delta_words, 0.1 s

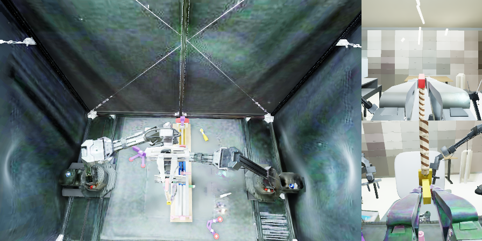R -31 996 102, -1 -21 -98, -100 0 1, 9. L -29 668 119, 0 -33 -94, -100 -1 1, 9. Camera 1216, 2 89 45, 100 -2 0

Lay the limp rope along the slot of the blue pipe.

R down 1 away 1 tipaway 0 close 9 L right 0 tipaway 0 close 9
